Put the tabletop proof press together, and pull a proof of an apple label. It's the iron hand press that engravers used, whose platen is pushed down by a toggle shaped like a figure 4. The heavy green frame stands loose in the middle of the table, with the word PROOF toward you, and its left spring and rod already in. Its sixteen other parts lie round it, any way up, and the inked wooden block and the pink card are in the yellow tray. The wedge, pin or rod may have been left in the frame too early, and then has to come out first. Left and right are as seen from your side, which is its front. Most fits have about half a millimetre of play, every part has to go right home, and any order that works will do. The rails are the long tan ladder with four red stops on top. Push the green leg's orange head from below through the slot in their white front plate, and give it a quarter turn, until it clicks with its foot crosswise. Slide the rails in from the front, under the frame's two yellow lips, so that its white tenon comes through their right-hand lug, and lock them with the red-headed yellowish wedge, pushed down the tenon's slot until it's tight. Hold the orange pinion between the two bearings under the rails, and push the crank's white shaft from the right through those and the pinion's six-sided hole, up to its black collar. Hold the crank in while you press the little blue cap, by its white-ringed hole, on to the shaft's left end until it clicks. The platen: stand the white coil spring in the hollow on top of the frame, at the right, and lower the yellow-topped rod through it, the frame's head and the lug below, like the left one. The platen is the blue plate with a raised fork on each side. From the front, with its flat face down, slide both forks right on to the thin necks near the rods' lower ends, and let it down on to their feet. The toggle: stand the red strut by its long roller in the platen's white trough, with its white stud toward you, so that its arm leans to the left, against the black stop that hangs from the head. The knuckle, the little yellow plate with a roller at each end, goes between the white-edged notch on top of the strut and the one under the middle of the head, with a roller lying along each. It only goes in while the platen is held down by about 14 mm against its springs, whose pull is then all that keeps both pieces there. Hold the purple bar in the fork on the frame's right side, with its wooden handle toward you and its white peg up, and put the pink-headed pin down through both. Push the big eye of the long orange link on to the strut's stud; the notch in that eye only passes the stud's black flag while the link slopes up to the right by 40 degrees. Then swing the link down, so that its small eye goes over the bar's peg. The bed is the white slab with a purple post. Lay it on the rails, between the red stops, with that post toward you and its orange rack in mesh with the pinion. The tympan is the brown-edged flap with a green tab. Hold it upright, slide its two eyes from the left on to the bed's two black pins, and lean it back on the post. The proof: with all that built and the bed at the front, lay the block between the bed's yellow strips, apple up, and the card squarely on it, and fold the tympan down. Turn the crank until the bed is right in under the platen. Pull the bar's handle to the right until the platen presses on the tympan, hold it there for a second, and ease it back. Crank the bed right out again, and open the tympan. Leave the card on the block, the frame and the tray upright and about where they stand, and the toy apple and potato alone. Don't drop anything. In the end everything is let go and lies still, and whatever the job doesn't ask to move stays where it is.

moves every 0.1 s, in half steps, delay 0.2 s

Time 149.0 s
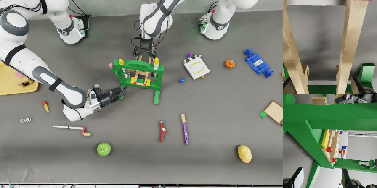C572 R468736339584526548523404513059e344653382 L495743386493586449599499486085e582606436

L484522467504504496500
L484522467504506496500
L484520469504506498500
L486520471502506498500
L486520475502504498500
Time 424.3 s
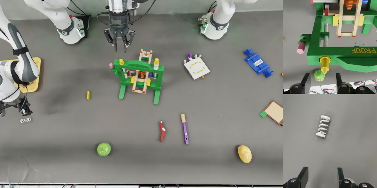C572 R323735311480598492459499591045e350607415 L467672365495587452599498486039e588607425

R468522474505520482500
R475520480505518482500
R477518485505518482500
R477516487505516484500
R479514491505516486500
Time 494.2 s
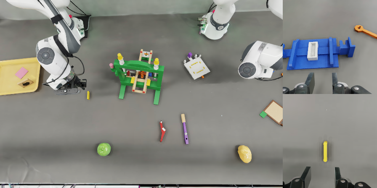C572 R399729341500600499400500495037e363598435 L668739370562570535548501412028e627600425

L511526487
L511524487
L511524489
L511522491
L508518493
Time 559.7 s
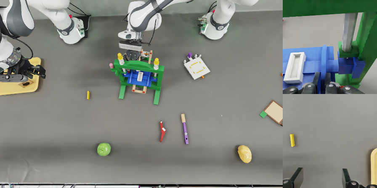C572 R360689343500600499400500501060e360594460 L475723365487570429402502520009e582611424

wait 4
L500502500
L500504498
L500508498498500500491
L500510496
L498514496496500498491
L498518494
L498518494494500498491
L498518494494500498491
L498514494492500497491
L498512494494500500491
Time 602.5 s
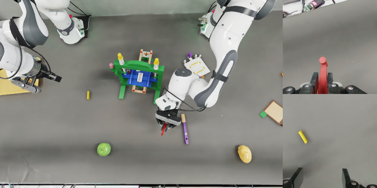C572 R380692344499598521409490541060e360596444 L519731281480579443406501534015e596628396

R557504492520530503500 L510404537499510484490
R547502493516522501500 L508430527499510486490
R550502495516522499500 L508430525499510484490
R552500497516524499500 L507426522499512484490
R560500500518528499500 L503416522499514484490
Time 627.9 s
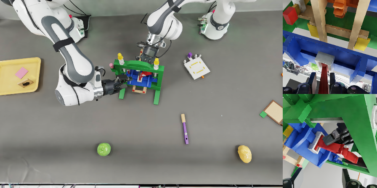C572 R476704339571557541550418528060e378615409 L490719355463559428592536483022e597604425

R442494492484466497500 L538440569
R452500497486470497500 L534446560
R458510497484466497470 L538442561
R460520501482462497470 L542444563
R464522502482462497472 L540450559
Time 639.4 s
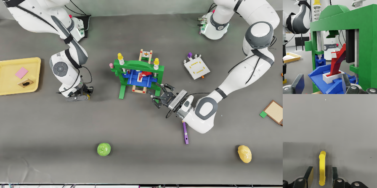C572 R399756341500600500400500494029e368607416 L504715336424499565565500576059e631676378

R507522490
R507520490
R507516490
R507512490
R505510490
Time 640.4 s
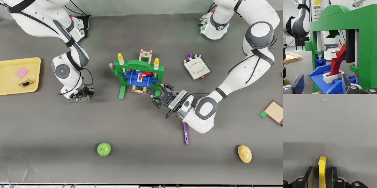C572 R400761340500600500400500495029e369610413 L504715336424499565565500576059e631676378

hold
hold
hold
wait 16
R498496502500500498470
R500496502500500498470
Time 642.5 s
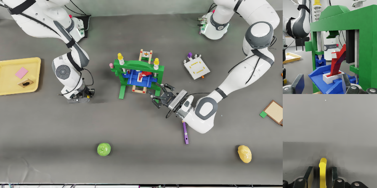C572 R400761340500600500400500495029e369610412 L504714336424498565565500576059e631676378

R498498502500500498472
R498498502500500498488
R498500502502500498492
R498500504502500498492
R498500504502500498492
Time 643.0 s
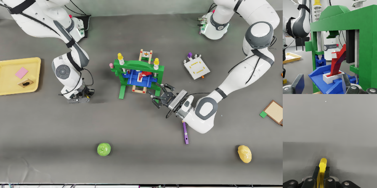C572 R400761339500600499400500495008e369610413 L504714336424498565565500576059e631676378

hold
hold
R504500504
R504500504
R504500502
hold
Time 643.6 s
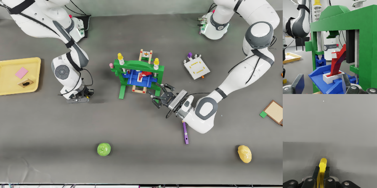C572 R400761339500600500400500495008e369610412 L504714336424498565565500576059e631676378

hold
hold
hold
hold
hold
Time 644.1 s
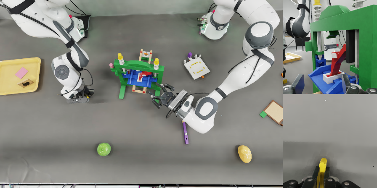C572 R400761340501600500400501495008e369610412 L504714336424498565565500576059e631676378

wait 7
R500500500500500500514
R500500500500500500506
R500500500500500500506
R500500502
hold
R502500502
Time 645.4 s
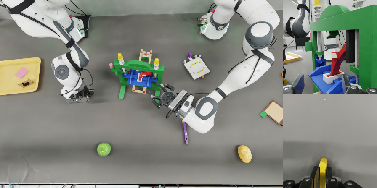C572 R400761340501600500400501495014e369610413 L504714336424498565565500576059e631676378

R502500502
R502500502
R500500502
R500500502
R500500502498500500486
R500500502498500500486
R500500502498500500487
R500500502498500500492
R500500500498500500492
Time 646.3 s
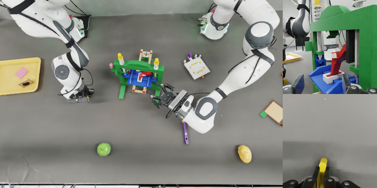C572 R400761340501600500400501495008e369610413 L504714336424498565565500576059e631676378

R502500500498500500492
hold
hold
hold
hold
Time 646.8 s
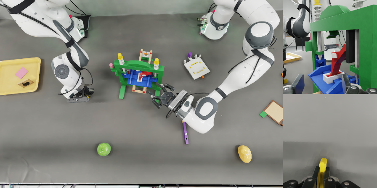C572 R400761340501600500400501495008e369610413 L504714336424498565565500576059e631676378

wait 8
R496492498
R496484498
R496462500500500502492
R496442504502498502492
R491418521504492506492
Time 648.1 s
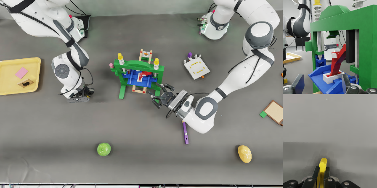C572 R400760340501600499400501495008e369609414 L504714336424498565565500576059e631676378

R490400537505484510492
R486388563507472516492
R481384581507462522492
R476386593504454526492
R474388597504450530492
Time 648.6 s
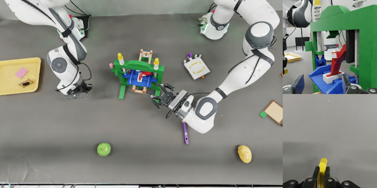C572 R399746344496600501401496488008e367603425 L504714336424498565565500576059e631676378

R476392595502450532492
R478396589500450532492
R487402579498450534492
R493406574498450534492
R502412566496450536492
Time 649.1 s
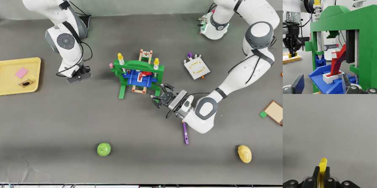C572 R397726360478597499410479462008e364596448 L504714336424498565565500576059e631676378

R510416559494450536492
R521422551490452535492
R527428546488452535492
R540434537486454537492
R548440531484454537492
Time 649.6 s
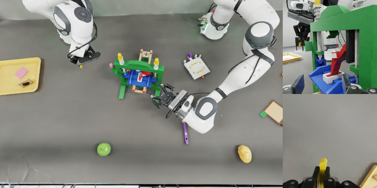C572 R400711373460590486431460440008e361595465 L504714336424498565565500576059e631676378

R561448522482456537492
R573452515480458535492
R586458505478460533492
R598464498476462531492
R585476493485474523492
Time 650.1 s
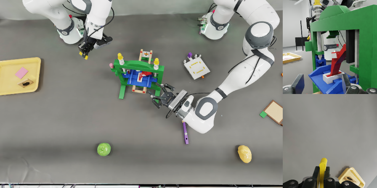C572 R410702380449577462461440431008e361595472 L504714336424498565565500576059e631676378

R591488490485476519492
R599494484485478519492
R593498482485480519492
R605504485485480519492
R613508485485478517492
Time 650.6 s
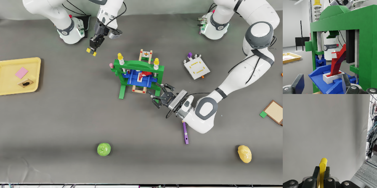C572 R423696381449563441483426435008e365595469 L504714336424498565565500576059e631676378

R611508483485478515492
R615512483483480515492
R617514481481480513492
R622516480481480513492
R624522480481480511492
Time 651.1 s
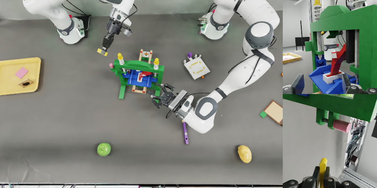C572 R439696379454548426501417445008e375597456 L504714336424498565565500576059e631676378

R624524480481482511492
R622526478479482511492
R593522482486488507492
R591524480486490505492
R594522476484488505492
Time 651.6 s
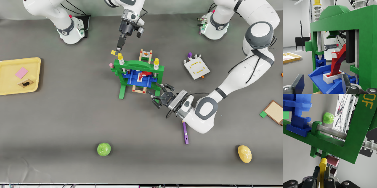C572 R458697377464533413515410459008e388602443 L504714336424498565565500576059e631676378

R604518472480486507492
R586520477484490505492
R588526477484490505492
R586524473484490505492
R584522471484490503492
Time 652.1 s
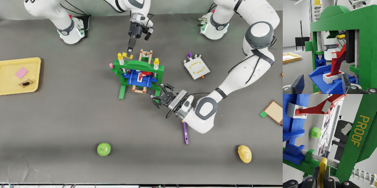C572 R473699374473522406522406472008e399609437 L504714336424498565565500576059e631676378

R568522474486494503492
R556520473488496503492
R546518471490498501492
R538514470492500501492
R532512470492500501492
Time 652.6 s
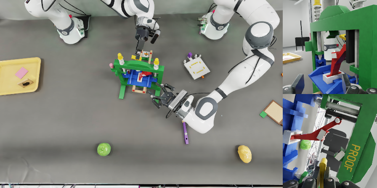C572 R485701372481513403525405483008e407616434 L504714336424498565565500576059e631676378

R524510469494502502492
R516512471
R512512471
R510510473
R510512475
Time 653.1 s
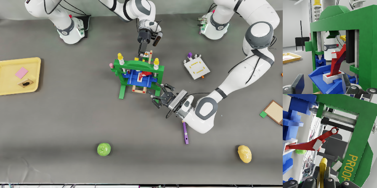C572 R489701368483509402525404487008e409618433 L504714336424498565565500576059e631676378

R510512475
R509514477
R511514479
R511514483
R511514483
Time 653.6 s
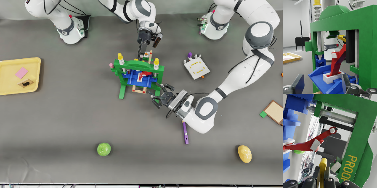C572 R488701366483508402525404487008e409619432 L504714336424498565565500576059e631676378

R511516483
R511516483
R511514485
R507512488
R503506492
hold
R496494500
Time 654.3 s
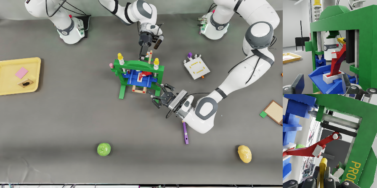C572 R490703364482509402525404487008e411621431 L504714336424498565565500576059e631676378

R496492504
R498494504
R498494504
R498496504
R496496502
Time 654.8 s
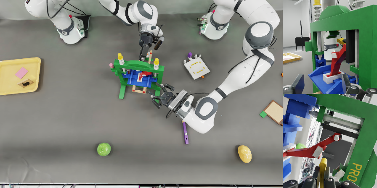C572 R490703364481508402526404487008e411622430 L504714336424498565565500576059e631676378

R496498500
R496498500
R496498502
R498498502
R498498502
R498498502
R498498502
R498498502
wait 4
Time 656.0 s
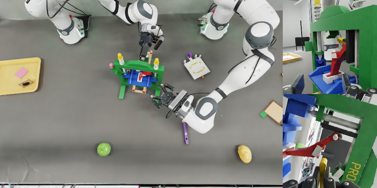C572 R490703364481508402526404487008e411621430 L504714336424498565565500576059e631676378

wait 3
R500502496
R500502494
R499502484504498500492
R500502476506498500492
R498500466508498501492
R496498462508498501492
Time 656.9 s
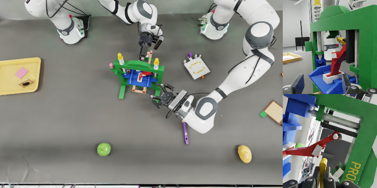C572 R490703364482509402526404486008e410621430 L504714336424498565565500576059e630676378

R496498468506498500492
R496498472506498500492
R498500476506496502492
R499500478506496502492
R499500482
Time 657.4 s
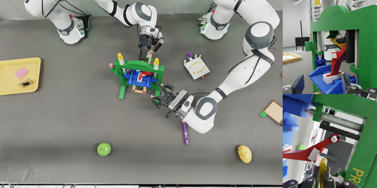C572 R489702358482514403526405482008e408619429 L504714336424498565565500576059e630676378

R501500482504498506492
R501502482503498510492
R503504484503498512492
R503504486503498512492
R505504488501498510492
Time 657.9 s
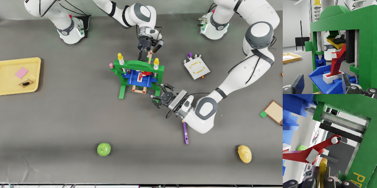C572 R489702356483516403530407480008e406618428 L504714336424498565565500576059e630676378

R507502490501498508492
R507502490
R506502492
R506502492
R506502492
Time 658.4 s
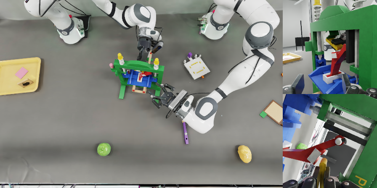C572 R488703355483516403536409479008e406618428 L504714336424498565565500576059e630676378

R506500492
R506500494
R506500496
R506500498
R506500500
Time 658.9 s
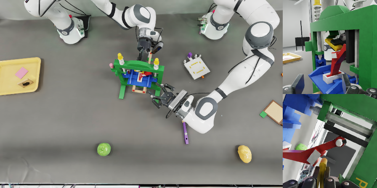C572 R489703354483516403536409479008e406619428 L504714336424498565565500576059e630676378

R504500500
hold
R502504500
R502504502
R502504502
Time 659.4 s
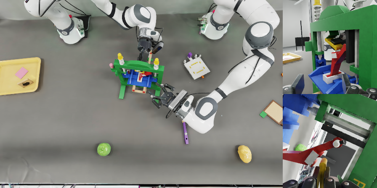C572 R489703354483516403536409479008e406619428 L504714336424498565565500576059e630676378

R502504502
R502504502
R502504500
hold
hold
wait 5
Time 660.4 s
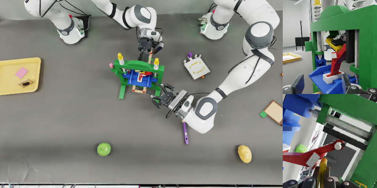C572 R490703354483516403536409479008e407619428 L504714336424498565565500576059e630676378

R498500502500500504492
R498500502501500508492
R498502502501500512492
R498504502503500514492
R500506500503500516492
R500508500503500518492
R498508500503500518492
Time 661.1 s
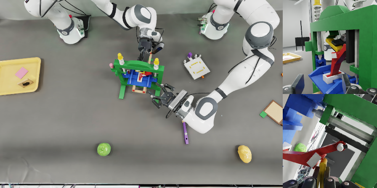C572 R490703354483516403542412479008e407619428 L504714336424498565565500576059e630676378

R498512500503500516492
R498514500503500516492
R498520500503500514492
R498524498503500512492
R498528496501500508492
